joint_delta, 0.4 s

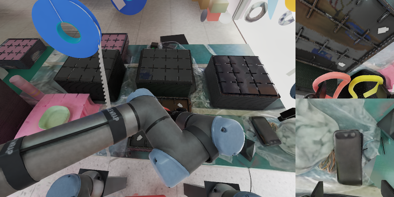R joints -113 -88 -114 -68 90 148, 363 -623 181, 0 0 -100, -16 99 0, 87. L joints -143 -90 -108 -76 128 89, 300 -18 258, 46 42 -79, -61 79 7, 78. Camera 76 -1 764, 53 9 -84, 8 -100 -5

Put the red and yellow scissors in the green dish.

R500500500500500500501 L510547478472501496460
